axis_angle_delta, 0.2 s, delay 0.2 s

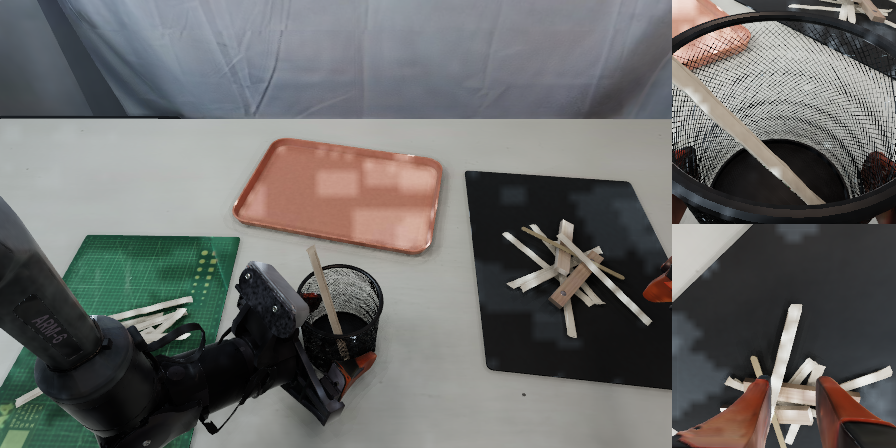R 284 -368 86, 31 9 -95, -68 72 -15, 21. L 256 -7 36, 56 -72 -42, -79 -61 0, 86. Camera -12 -14 483, 70 1 -72, 0 -100 -1

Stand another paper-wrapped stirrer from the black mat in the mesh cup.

right position: 0.0 -1.5 -0.6; rotation: 0.60 0.20 -0.77 13.9; gripper: 2.2
left position: -0.1 0.1 -0.2; rotation: 0.82 0.35 -0.45 0.6; gripper: 7.9
